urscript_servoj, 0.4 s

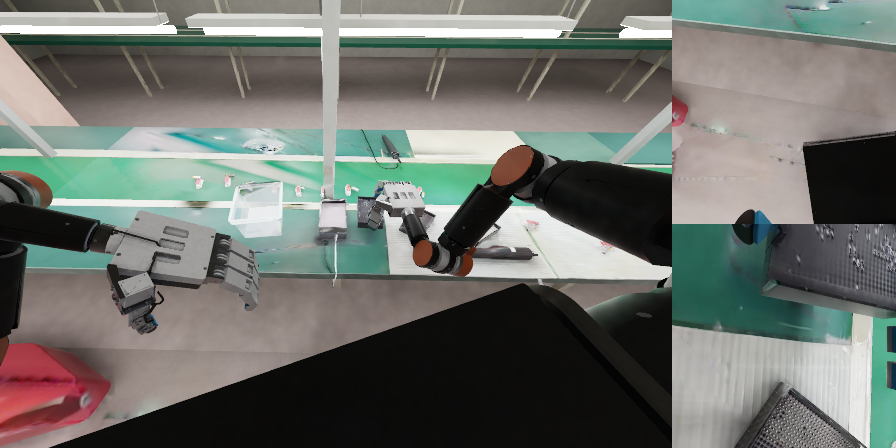R joints -25 75 120 85 -9 -102 -22, 606 -332 90, 2 11 -99, -67 74 6, 113, tips -100 -38 149, -153 -187 136, -111 -185 140, -83 -203 137. L joints -144 -77 -63 96 -87 -97 -143, 367 205 269, 6 50 -86, 40 -81 -44, 135, tips -104 39 146, -151 196 132, -122 214 131, -90 226 131. Torso joints 511. Base. Head -17 49. Camera 128 -19 696, 62 -19 -76, -30 -95 0
servoj([-0.4374, 1.3157, 2.0976, 1.4922, -0.1567, -1.7726, -0.3916]) # right
rq_move(51) # right
set_thumb([-0.100, -0.038, 0.149]) # right
set_index([-0.153, -0.187, 0.136]) # right
set_middle([-0.111, -0.185, 0.140]) # right
set_ring([-0.083, -0.203, 0.137]) # right
servoj([-2.5107, -1.3451, -1.1040, 1.6769, -1.5107, -1.6861, -2.4897]) # left
rq_move(18) # left
set_thumb([-0.104, 0.039, 0.146]) # left
set_index([-0.151, 0.196, 0.132]) # left
set_middle([-0.122, 0.214, 0.131]) # left
set_ring([-0.090, 0.226, 0.131]) # left
set_torso([0.511])
set_base([0.000, 0.000, 0.0000])
set_head([-0.2981, 0.8509])

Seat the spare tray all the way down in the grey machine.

servoj([-0.4125, 1.3082, 2.1005, 1.5219, -0.1542, -1.7782, -0.4006]) # right
rq_move(53) # right
set_middle([-0.111, -0.186, 0.140]) # right
set_ring([-0.083, -0.204, 0.137]) # right
rq_move(16) # left
set_thumb([-0.103, 0.039, 0.146]) # left
set_base([0.000, 0.000, -0.0003])
set_head([-0.2962, 0.8486])
